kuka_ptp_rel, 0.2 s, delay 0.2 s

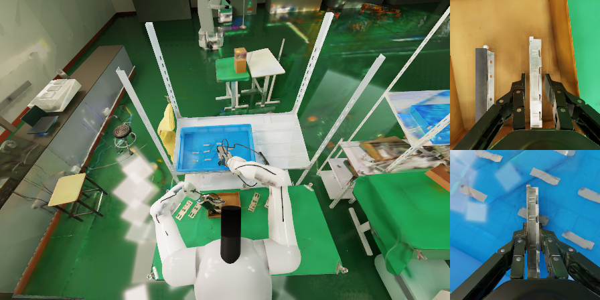R joints 131 -81 -95 68 -111 -61 133, 671 -11 295, 64 19 -74, 39 -92 10, 15. L joints -103 65 90 -56 75 66 -13, 393 59 23, -7 -41 -91, -99 17 0, 28. Camera -98 9 1373, 62 -3 -78, -9 -99 -3

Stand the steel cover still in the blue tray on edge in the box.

R: GRIP(0.0)
L: PTP_REL {A1 -4.80, A2 -1.26, A3 -0.10, A4 -3.85, A5 -0.70, A6 3.72, A7 -1.78}
L: GRIP(29.7)
